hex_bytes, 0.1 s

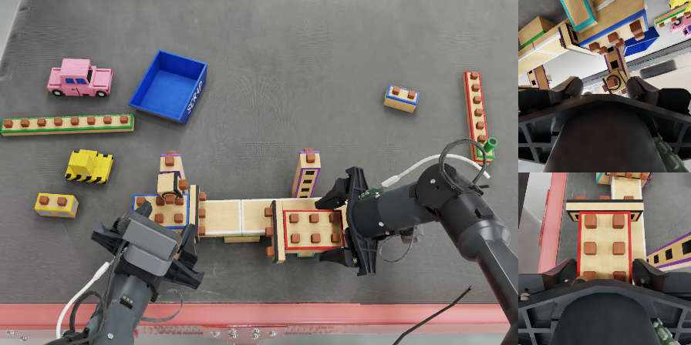R 133 732 282, -56 82 8, -4 -13 99, 63. L -118 697 278, 21 42 88, -89 -29 35, 53. Camera 840, 3 88 47, 100 -3 0

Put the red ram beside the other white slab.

7EF80A8018017EA7F7BB08008018047E180F8575EC
